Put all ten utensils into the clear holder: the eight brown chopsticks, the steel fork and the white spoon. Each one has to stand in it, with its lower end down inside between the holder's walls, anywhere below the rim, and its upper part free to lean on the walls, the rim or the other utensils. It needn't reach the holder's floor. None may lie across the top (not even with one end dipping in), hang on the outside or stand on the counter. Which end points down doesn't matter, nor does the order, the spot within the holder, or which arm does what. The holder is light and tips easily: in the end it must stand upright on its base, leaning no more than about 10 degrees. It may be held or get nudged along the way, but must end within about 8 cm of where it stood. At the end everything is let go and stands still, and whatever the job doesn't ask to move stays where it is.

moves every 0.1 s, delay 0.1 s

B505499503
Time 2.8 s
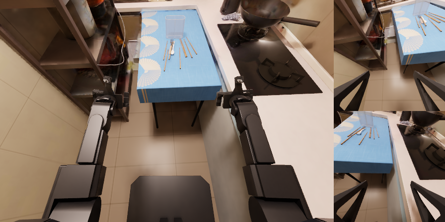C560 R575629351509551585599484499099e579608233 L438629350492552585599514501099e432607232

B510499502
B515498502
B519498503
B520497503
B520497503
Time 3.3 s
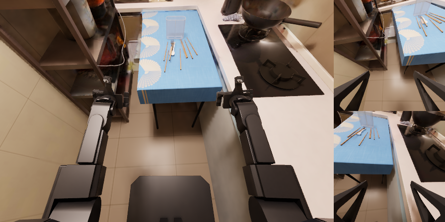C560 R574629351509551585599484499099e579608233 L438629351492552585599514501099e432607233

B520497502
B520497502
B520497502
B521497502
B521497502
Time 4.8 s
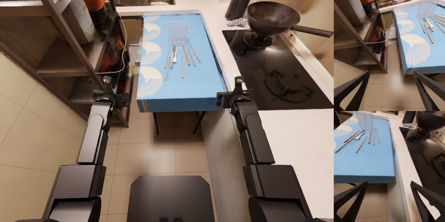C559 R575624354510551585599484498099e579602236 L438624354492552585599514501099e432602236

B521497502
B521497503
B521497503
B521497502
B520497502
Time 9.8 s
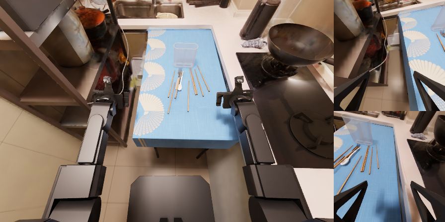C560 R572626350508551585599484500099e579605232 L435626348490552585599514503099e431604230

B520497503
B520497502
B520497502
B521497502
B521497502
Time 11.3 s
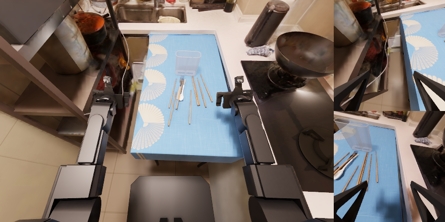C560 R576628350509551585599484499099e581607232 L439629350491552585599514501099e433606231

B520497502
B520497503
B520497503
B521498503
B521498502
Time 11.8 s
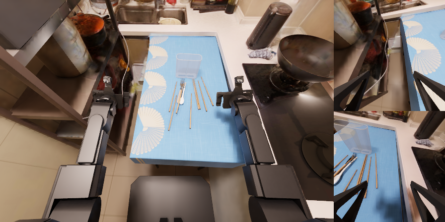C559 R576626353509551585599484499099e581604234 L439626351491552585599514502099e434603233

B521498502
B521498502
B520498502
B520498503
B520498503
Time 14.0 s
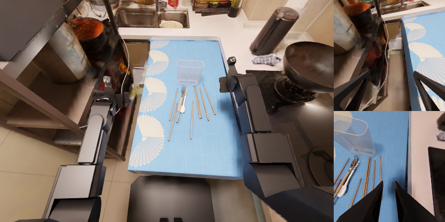C561 R568625360502580560599490509027e579600254 L438628348492552585599514501099e432606230

R482507537477496503500
R486512527480497503500
R489513521483498502500
R494511509489499501500
R496509500494499501500
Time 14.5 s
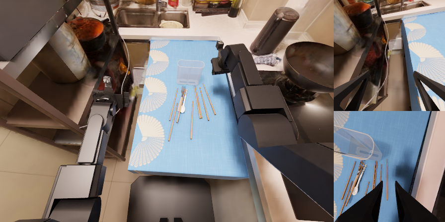C561 R562624376496594534599499516028e576585281 L438628348492552585599514501099e432606230

R497506496
R498506496
R498505496
R498505496
R498504497
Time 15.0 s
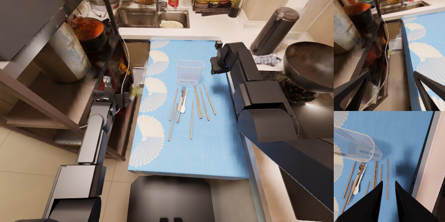C561 R562625377495595532599499516028e575583283 L438628348492552585599514501099e432606230

R498503497
R498502498
hold
hold
hold
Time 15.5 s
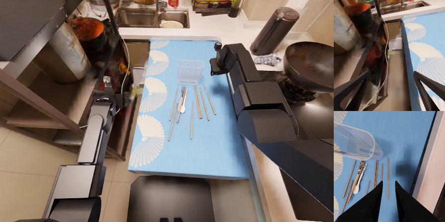C561 R561626376495595530599500517028e575583283 L438628348492552585599514501099e432606230

hold
R500506500e500507500 L500506500e500507500
R500513501e500514500 L500513500e500514500
R501519500e500521500 L500520499e500521500
R500525502e500527500 L500524501e500527500
R500531503e500533500 L501533501e500534500
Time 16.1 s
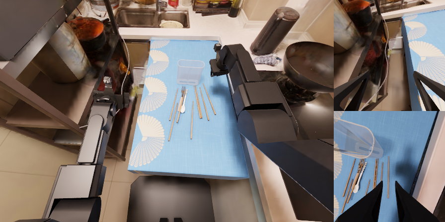C561 R561627375495596529599500517028e575583283 L438629348492553585599514501099e432606230

R501535502e500538500 L500536500e500538500
R500539501e501542500 L499540499e499542500
R502540500e503545500 L499541499e499546500
R503539500e505548500 L499541500e499550501
R503538501e505552500 L500541499e498553500
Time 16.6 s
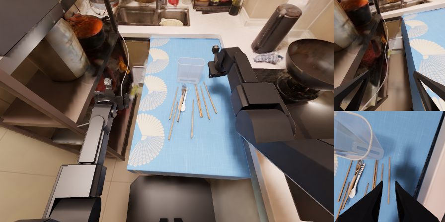C559 R564633379494595530598500519028e578586286 L442634350491551586599515502099e438608231

R502539501e506556500 L501541499e497557500
R502538501e508559501 L501541499e497561500
R502537501e510563501 L501541499e496565500
R503530502e511559501 L501534499e495562500
R502530502e512563501 L500534499e494565500
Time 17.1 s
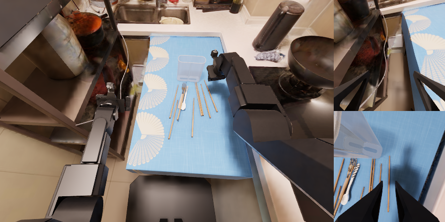C560 R561639378494596529598500518028e573587286 L439640350492552585599514501099e435609232

R502525503e512560501 L500528500e493562500
R502522502e513557501 L500525500e493559500
R502519503e513555501 L501522500e493557500
R504517504e513553501 L501520501e493555500
R504515505e512551501 L501518501e493553500
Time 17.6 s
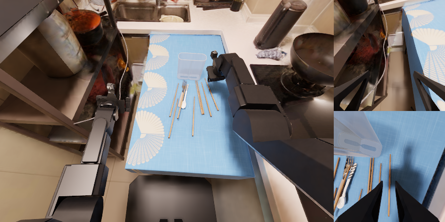C559 R559636377494596528598501517028e570583285 L436637351492553584599515500099e432606233

R504515504e512549501 L501517502e493551500
R504515504e512547501 L500517502e493549500
R506515505e511545501 L500517501e494547500
R508517503e511543500 L501517501e494545500
R509517503e511542500 L501517502e494543500
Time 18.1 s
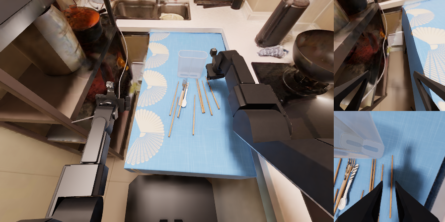C560 R558634377493596528598502519028e572585285 L438636349491553584599514501099e434607231

R509517504e511540500 L501518502e495541501
R508518503e510538500 L501518501e495540500
R508517503e509536500 L501517501e496538500
R508516503e509534500 L501517501e495536500
R508516503e508533500 L500517501e495534500
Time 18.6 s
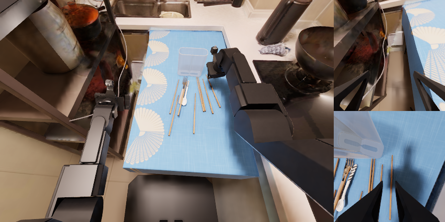C560 R554632383493596529598502519028e569585291 L434634355491553584599514502099e430607237

R508516503e507530500 L500516501e495531500
R508516503e506527500 L500515501e496528501
R508515503e506524500 L500514501e496525500
R508514503e505522500 L501514502e497522501
R507513503e504519500 L500514502e497519501
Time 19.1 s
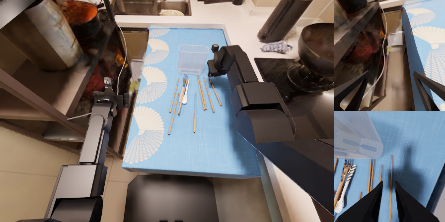C559 R560626378493596529598501520028e577581286 L440628348490553584599513504099e437604230

R507511503e503516500 L500512501e497516500
R507508502e503513500 L500510500e497513500
R507505503e503510500 L500507500e498510500
R507503502 L500503501
R506500502
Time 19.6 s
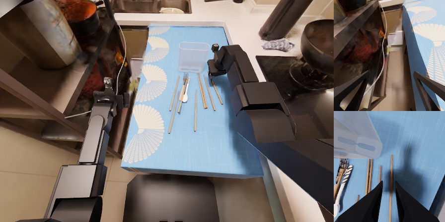C560 R559628378493596529598501518028e575583286 L439630350491552585599513502099e434606232

R506498502
R505498502
R506499502
R505499502
R505499502
R504499501
R502499501
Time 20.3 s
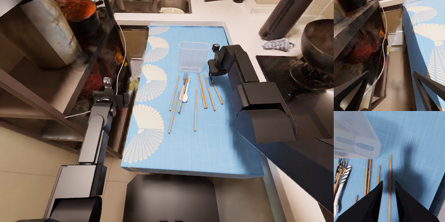C560 R560628378494595529598501518028e575583286 L438630350491552585599514502099e434606232

hold
hold
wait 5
R501505500500501500500
R502508501501502499500
R502512500
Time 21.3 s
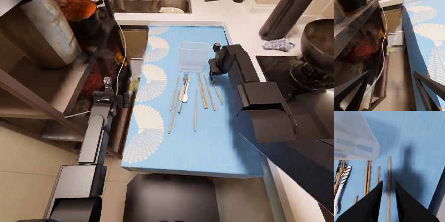C560 R561627380495595532599499517028e575583286 L438630350491552585599514502099e434606232

R499515498
R499518495497500500500
R499515496
R498513497
R498511497
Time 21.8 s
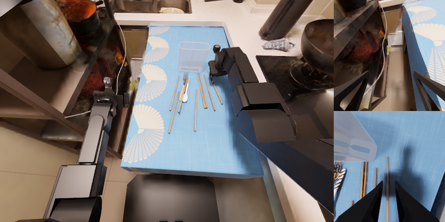C560 R561630380495594532599499516028e575583286 L438630350491552585599514502099e434606232

R498510497
R498509498
R498510498
R498510498
R498510497
